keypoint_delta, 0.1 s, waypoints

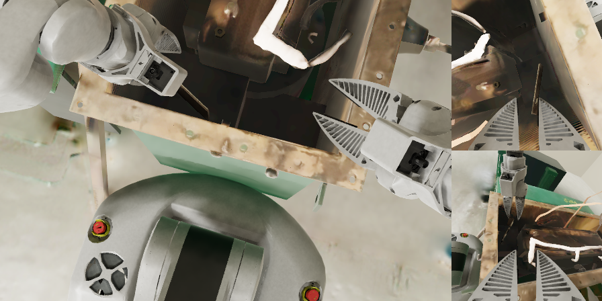R 133 693 169, -48 69 53, 41 -36 84, 35. L -94 860 275, 24 96 17, -55 28 -79, 38. Camera 1119, 0 99 16, 100 0 0

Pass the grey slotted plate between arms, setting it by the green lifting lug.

R512508510483492486476488497 L518512505467501483483513486
